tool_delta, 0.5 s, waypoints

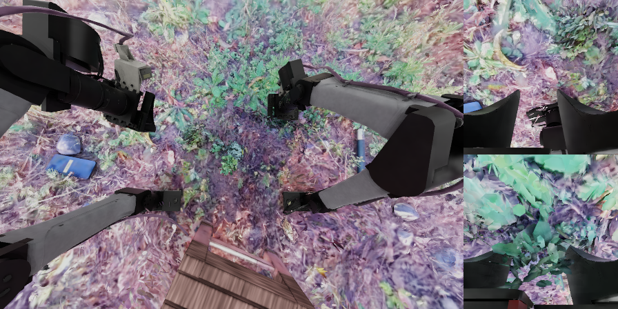R 211 540 275, 1 96 29, 100 -1 -1, 71. L -259 369 170, 10 96 28, 94 0 -35, 57. Camera 550, 1 98 20, 100 -1 0

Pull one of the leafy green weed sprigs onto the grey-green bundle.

R508500455500501500459 L500500500500500500501
